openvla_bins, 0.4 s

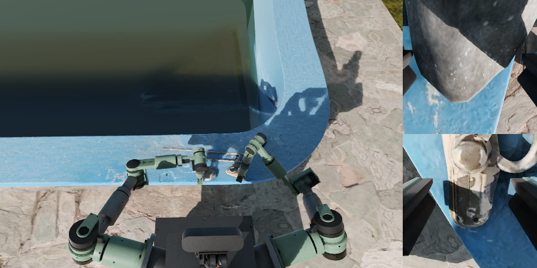R 231 240 1447, -1 50 87, 36 -80 47, 56. L -13 246 1450, 0 49 87, 8 87 -49, 74. Camera 1388, 1 -50 -87

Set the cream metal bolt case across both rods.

128 129 130 128 128 128 194 128 129 131 128 128 128 254
